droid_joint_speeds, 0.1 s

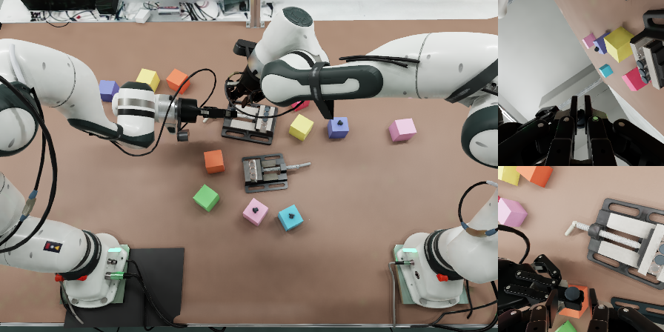R joints 24 27 29 -99 8 141 36, 436 70 222, -4 42 -91, 11 -90 -42, 39. L joints -11 19 -16 -135 -107 115 -82, 418 85 188, 1 -98 -17, 53 15 -83, 10. Camera -85 24 1035, 36 1 -93, 0 -100 -1

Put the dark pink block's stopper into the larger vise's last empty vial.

[0.44, 0.15, -0.25, 0.52, -0.41, -0.69, 0.65, 0.57, 0.00, 0.00, 0.02, 0.00, 0.00, -0.02, 1.43, 0.89]
